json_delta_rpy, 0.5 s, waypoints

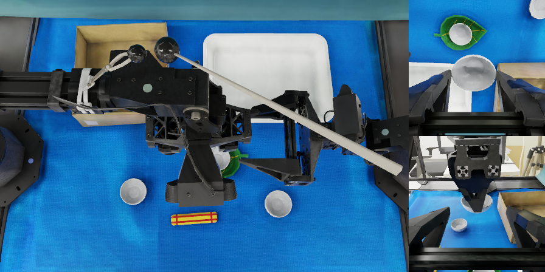R -3 -64 230, 0 100 -3, 100 0 -1, 70. L -5 14 215, 0 0 -100, -6 100 0, 55. Camera -167 5 798, 28 0 -96, 2 -100 0

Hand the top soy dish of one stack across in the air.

{"right": {"position": {"x": 2.5, "y": 7.0, "z": 6.3}, "rotation": {"roll": 1.6, "pitch": -0.5, "yaw": -0.3}}, "left": {"position": {"x": 7.4, "y": -14.6, "z": 5.2}, "rotation": {"roll": 0.4, "pitch": 0.5, "yaw": -2.5}, "grip": 0.21}}
